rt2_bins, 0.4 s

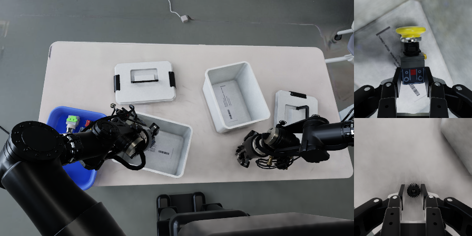R 280 -119 18, 4 8 -100, 92 -40 0, 28. L 306 229 49, 16 -18 -97, 72 -65 24, 35. Camera 144 194 865, 30 -8 -95, 0 -100 8

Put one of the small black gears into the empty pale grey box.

0 128 128 128 128 128 128 255 128 128 127 129 128 129 109
